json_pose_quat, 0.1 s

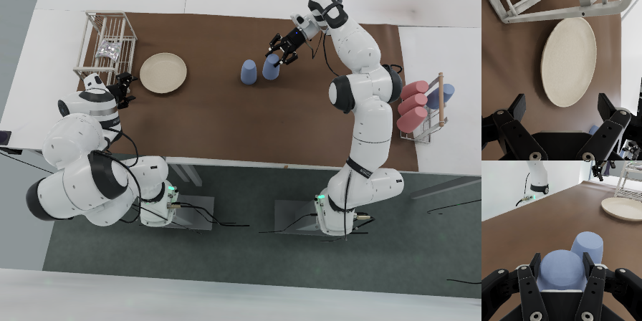R 571 -84 134, -55 72 -41, 79 62 3, 59. L 408 500 125, 67 -35 -65, 58 -29 76, 87. Camera -222 12 1168, 30 1 -95, 5 -100 0
{"right": {"position": [0.571, -0.084, 0.134], "rotation": [0.484, -0.361, -0.758, -0.248], "gripper": 0.059}, "left": {"position": [0.408, 0.500, 0.125], "rotation": [0.356, 0.775, 0.476, 0.216], "gripper": 0.087}}

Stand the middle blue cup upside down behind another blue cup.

{"right": {"position": [0.571, -0.082, 0.113], "rotation": [0.500, -0.350, -0.754, -0.244], "gripper": 0.019}, "left": {"position": [0.407, 0.500, 0.125], "rotation": [0.356, 0.775, 0.475, 0.216], "gripper": 0.088}}
